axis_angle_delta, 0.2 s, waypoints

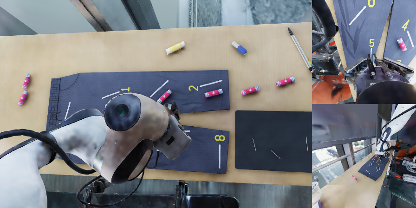R 522 -110 29, -1 -20 -98, 100 4 -1, 12. Camera 454 -191 850, 17 18 -97, 5 -98 -17

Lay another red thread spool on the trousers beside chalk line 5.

position: 2.2 -3.1 2.6; rotation: 0.62 0.12 0.77 3.2; gripper: 3.6
